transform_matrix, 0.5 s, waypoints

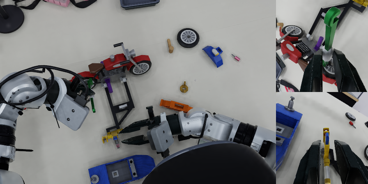R 199 49 57, 9 97 -22, 89 2 46, 18. L 303 104 100, 3 -61 -80, -46 70 -55, 13. Camera 76 54 684, 33 -10 -94, -28 -96 0
right matrix: -0.446 0.890 0.092 0.199 0.237 0.018 0.971 0.049 0.863 0.456 -0.219 0.057; gripper: 0.018
left matrix: -0.886 -0.462 0.028 0.303 -0.383 0.698 -0.605 0.104 0.260 -0.547 -0.796 0.100; gripper: 0.013

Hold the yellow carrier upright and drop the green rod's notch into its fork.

right matrix: -0.444 0.891 0.097 0.203 0.252 0.020 0.968 0.070 0.860 0.454 -0.233 0.050; gripper: 0.019
left gripper: 0.000
